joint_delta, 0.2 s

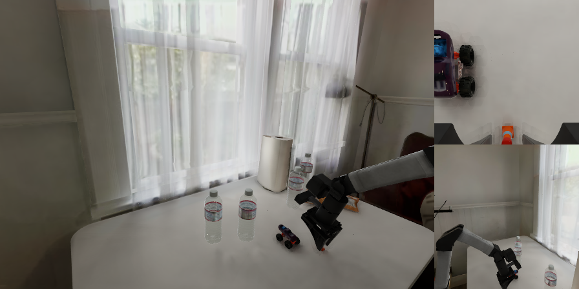R joints -4 103 65 -34 0 -1, 342 -25 23, 31 -2 -95, -5 -100 0, 41. Camera 65 620 551, 79 -55 -28, -57 -82 1

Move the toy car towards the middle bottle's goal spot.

R500493515486501499499
